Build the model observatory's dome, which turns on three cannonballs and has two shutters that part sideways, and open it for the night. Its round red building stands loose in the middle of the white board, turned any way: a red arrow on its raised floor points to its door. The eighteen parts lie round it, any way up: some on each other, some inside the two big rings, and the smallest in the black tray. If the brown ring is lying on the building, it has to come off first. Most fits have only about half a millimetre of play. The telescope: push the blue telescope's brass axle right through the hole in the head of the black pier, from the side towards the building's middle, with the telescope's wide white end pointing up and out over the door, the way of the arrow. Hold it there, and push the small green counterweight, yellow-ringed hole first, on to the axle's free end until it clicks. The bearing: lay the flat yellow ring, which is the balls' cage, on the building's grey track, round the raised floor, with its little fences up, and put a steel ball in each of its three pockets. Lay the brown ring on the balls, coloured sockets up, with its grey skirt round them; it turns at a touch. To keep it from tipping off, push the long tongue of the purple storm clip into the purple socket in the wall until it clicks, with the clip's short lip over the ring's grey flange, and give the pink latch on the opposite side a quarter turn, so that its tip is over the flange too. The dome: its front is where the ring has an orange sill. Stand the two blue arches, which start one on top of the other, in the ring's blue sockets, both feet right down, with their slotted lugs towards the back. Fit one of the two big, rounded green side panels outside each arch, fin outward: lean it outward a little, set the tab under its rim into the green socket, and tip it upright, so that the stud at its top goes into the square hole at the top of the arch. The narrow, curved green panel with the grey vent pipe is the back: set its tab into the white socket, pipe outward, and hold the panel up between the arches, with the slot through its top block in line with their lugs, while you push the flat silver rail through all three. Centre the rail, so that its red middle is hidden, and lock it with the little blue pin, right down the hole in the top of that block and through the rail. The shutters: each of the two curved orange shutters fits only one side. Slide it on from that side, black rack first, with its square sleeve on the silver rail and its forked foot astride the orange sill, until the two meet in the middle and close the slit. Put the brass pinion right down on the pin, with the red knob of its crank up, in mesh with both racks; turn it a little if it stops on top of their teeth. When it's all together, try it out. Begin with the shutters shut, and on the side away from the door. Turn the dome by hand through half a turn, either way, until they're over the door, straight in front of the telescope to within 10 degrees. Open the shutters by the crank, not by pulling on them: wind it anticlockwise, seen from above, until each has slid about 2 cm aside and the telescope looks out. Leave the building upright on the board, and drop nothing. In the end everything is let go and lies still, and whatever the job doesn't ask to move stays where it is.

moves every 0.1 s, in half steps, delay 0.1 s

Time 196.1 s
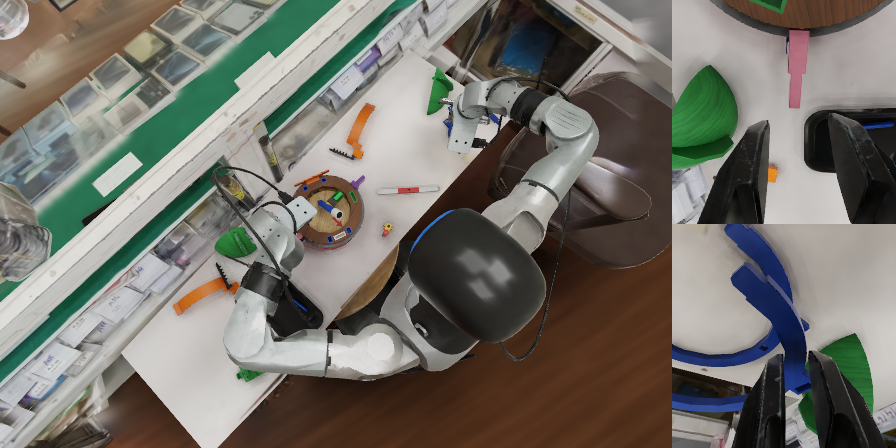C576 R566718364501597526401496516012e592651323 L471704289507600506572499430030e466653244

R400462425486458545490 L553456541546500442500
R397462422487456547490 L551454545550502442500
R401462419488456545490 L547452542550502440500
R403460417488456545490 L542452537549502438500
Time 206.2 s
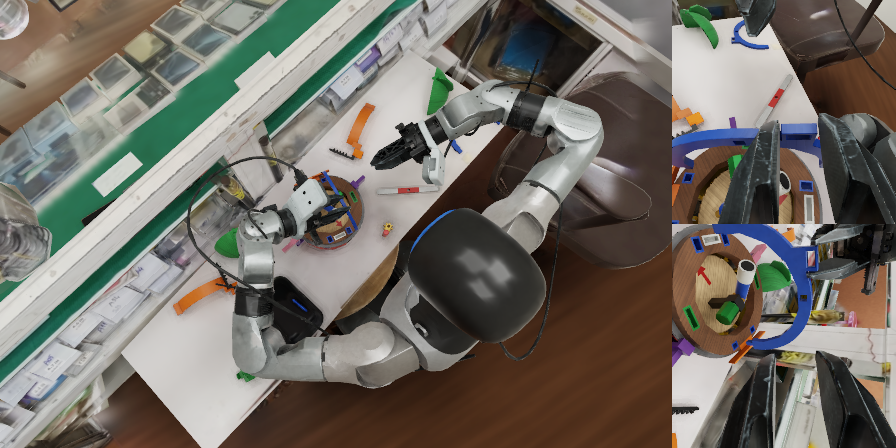C576 R515680321417543464453412504020e592649323 L503683304582542539546492411019e466670240

R522518539437532478500 L501540504506506523490
R525518536435528478500 L499524504503504514490
R525518534433524480500 L498512502502502508490
R527516534433522482500 L498508500
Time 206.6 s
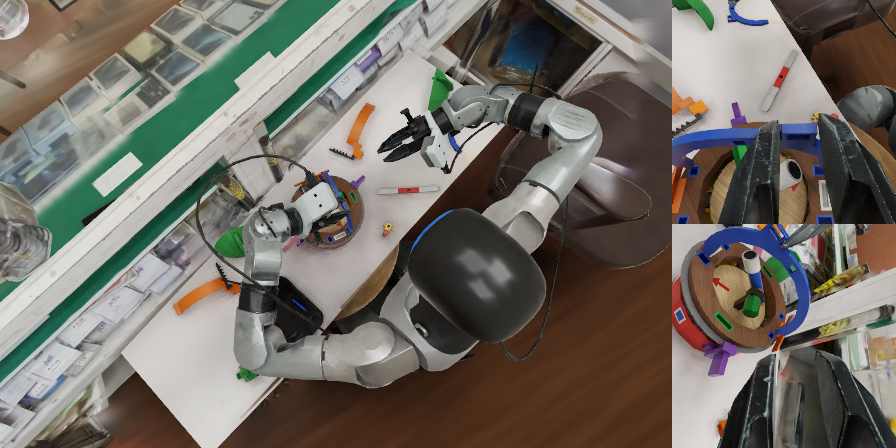C576 R519684328417543464444429544020e592651323 L503688305579550537542500409019e467670241

R527516534431520483500 L496504503
R529518533430518485500e498540502 L496504501
R529516533428518487500e498546502 L496504501
R524508532438516494500
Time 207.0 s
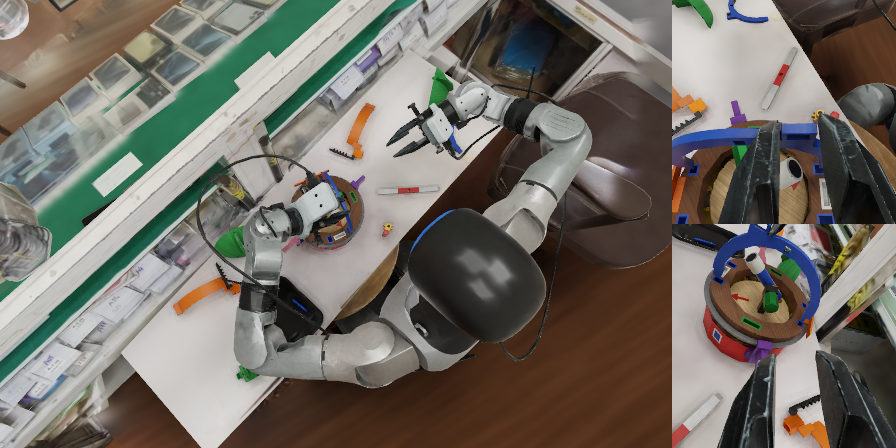C576 R525690333418537456444462573020e591657324 L503689305578550537542500409019e467670241

R518498531445512498500
R512500522453508501500
R507502517460508502500
R498500509472506503500
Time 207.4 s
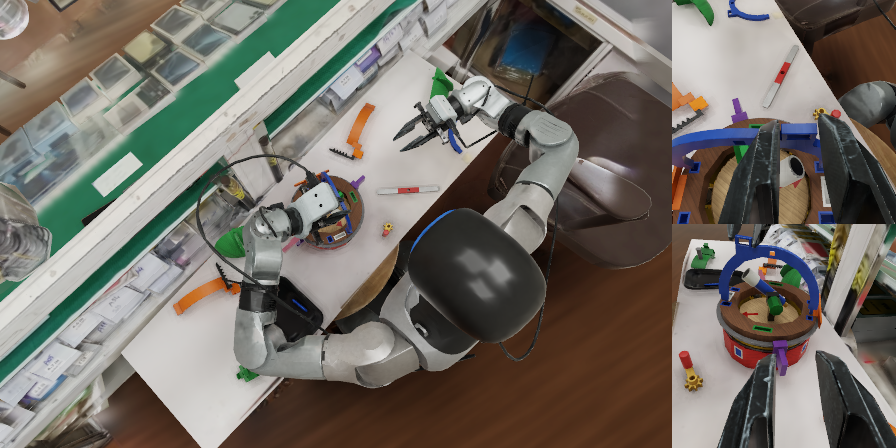C576 R528691337416524451448491585020e590663324 L503689305578551537543501410019e467670241

R488500500480504504500
R489498498490502502500
R494496499
R496496501
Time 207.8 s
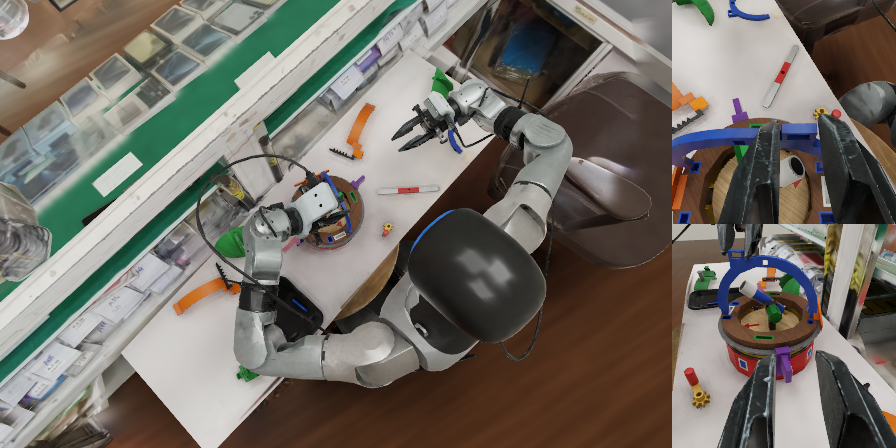C576 R527692337415518451450500587020e589666324 L503689305578551537543501410019e467670241

R496494503
R496494503
R498496500
hold
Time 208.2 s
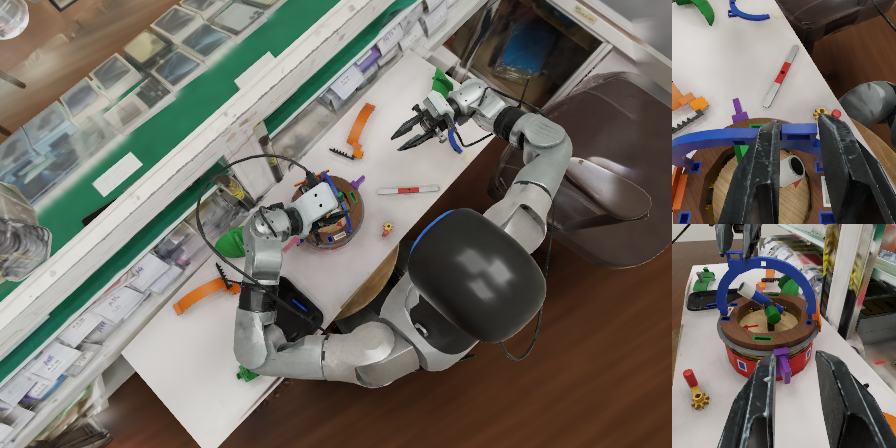C576 R527692337414518451451500587020e589666324 L503689305578551537543501410019e467670241

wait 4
L500500500500502498490
L500502500
L500504500
L502506500
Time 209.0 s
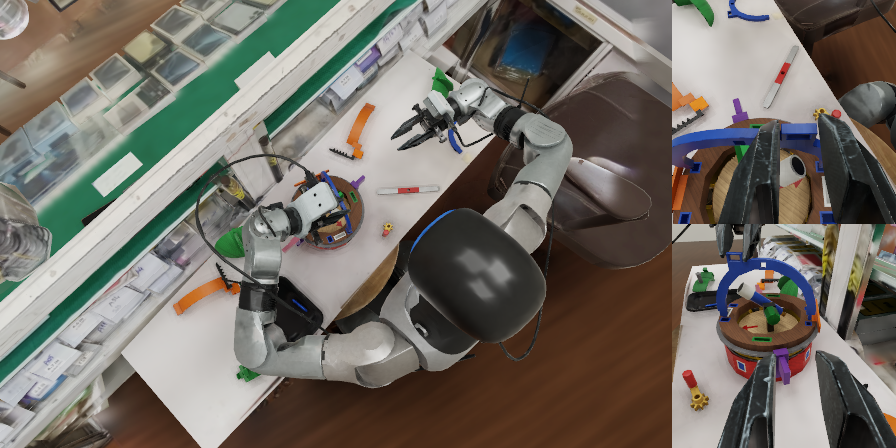C576 R527692337414517452451500587020e589665324 L503689305578551537542501409019e467670242

L502508500
L502508500
L500510500
L500510498
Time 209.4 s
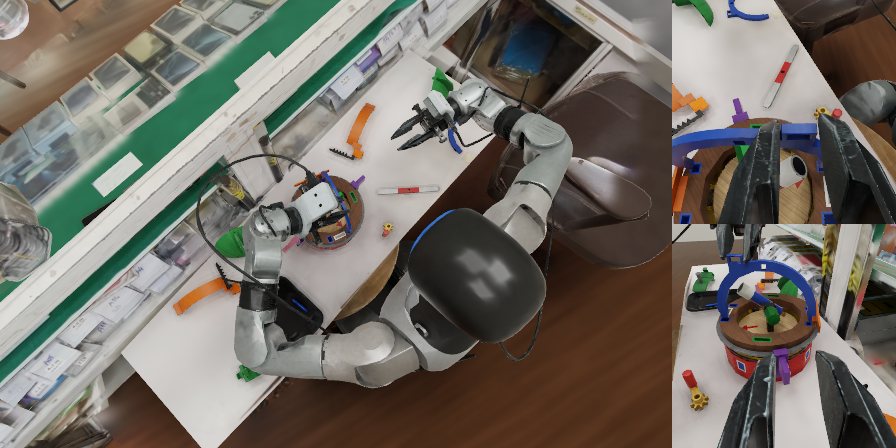C576 R527692337414517452451500587020e589665324 L503690305578551537542501409019e467671242

L502508498
L502508498
L502508498
L502508498
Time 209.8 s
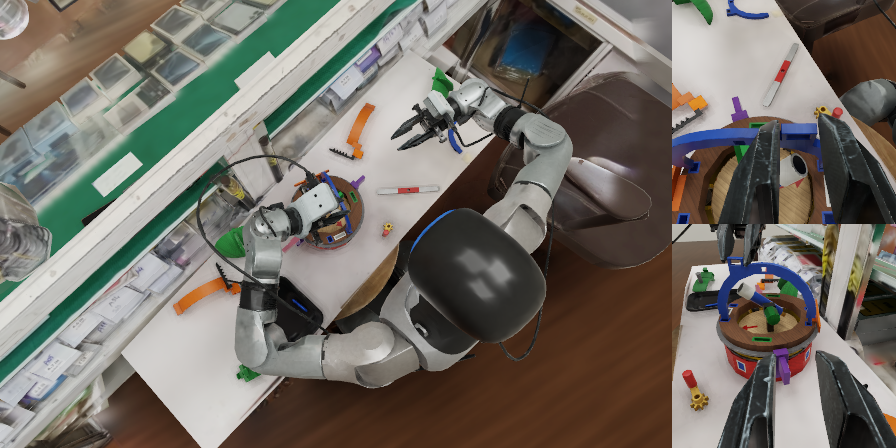C576 R527692337414517452451500587020e589665324 L503691305578551536542501409019e467671242

L502508498
L502506500
L502506500
L500504500
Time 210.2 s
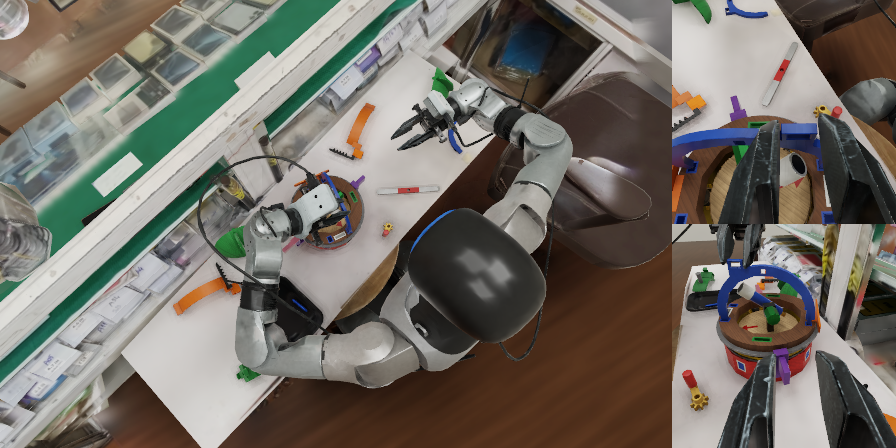C576 R527692337414517452451500587020e589665324 L503691305578551536541501409019e467671242

L500504498
hold
hold
hold
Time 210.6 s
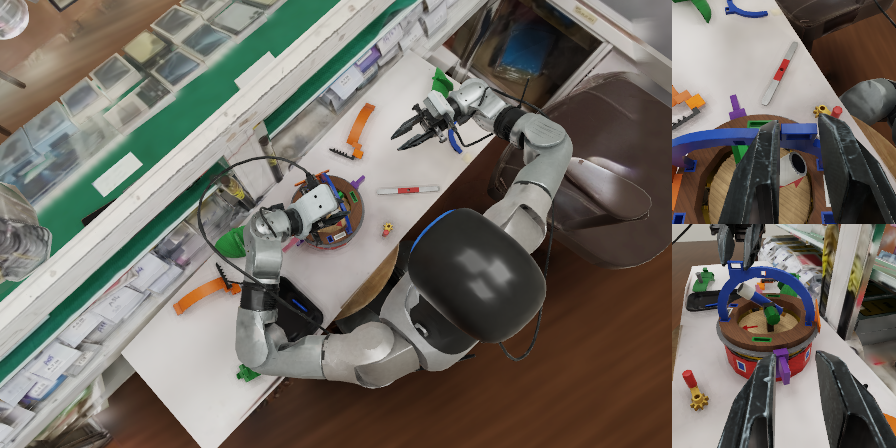C576 R527692337414517452451500587020e589665324 L503692305578551536542500409019e467672241

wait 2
L498500502
L500502502
hold
L500502500
L500504498
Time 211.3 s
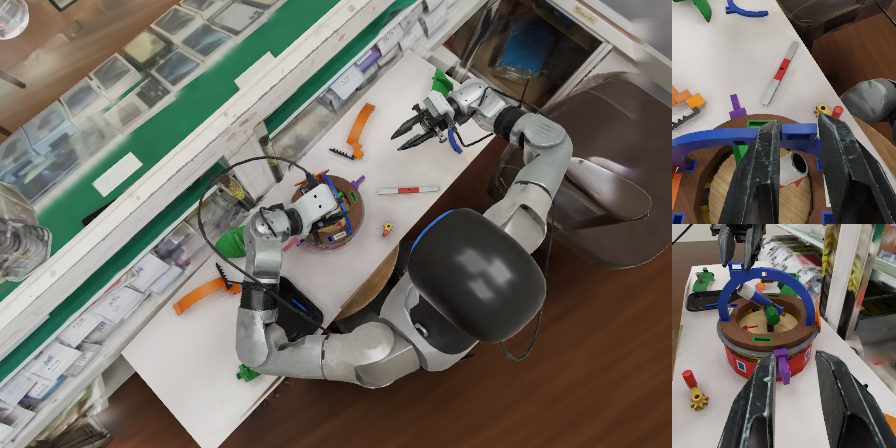C576 R527692337414517452451500587020e589665324 L503692305578550536542500409019e467672242

L500504498
L498506500
L498508500
L498510502
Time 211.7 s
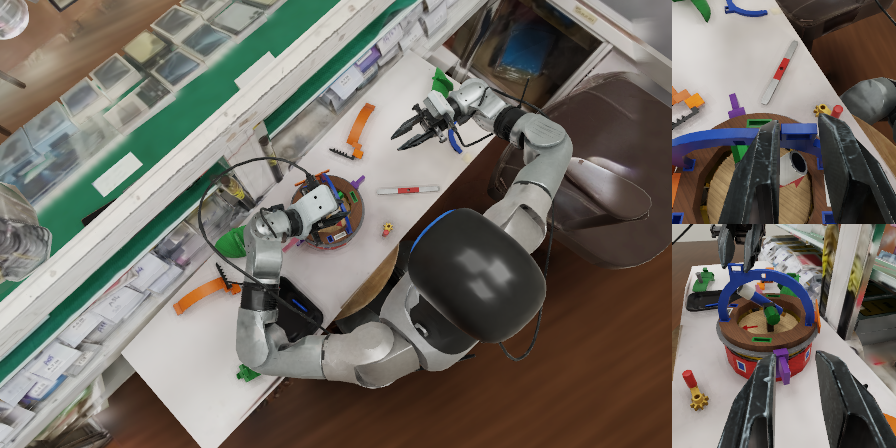C576 R527692337414517452451500587020e589665324 L503693305578550536542501409019e467672241

L500508502
L500504500
hold
hold
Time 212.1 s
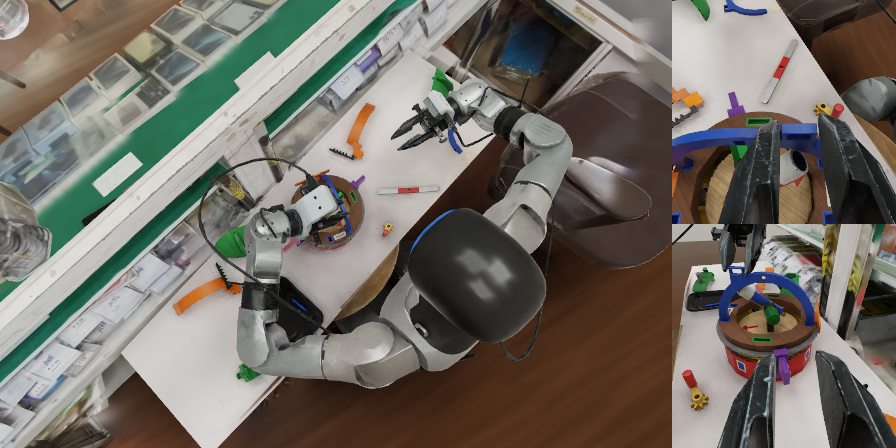C576 R527692337414517452451500587020e589665324 L503693305579550536541500409019e467673241

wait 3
L500502500500500500514
L500500500500500500506
hold
hold
L493492497
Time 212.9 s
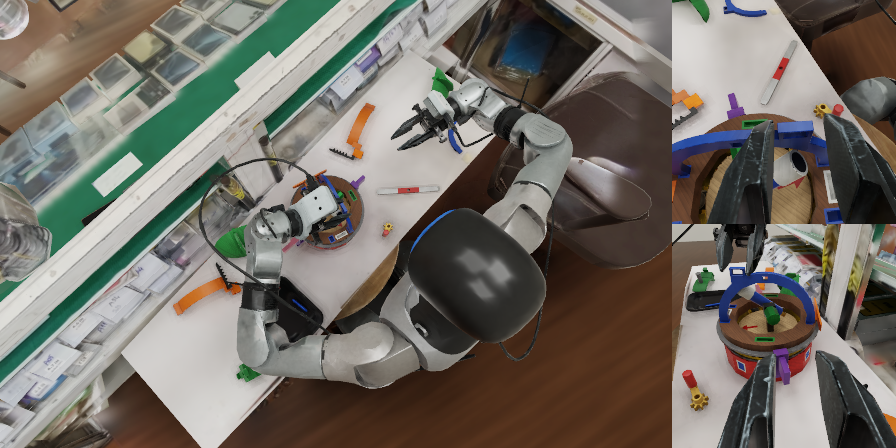C576 R527692337414517452451500587020e589665324 L503693305579550536541501409025e467673241

L489484494
L478470490
L471456487
L478460494
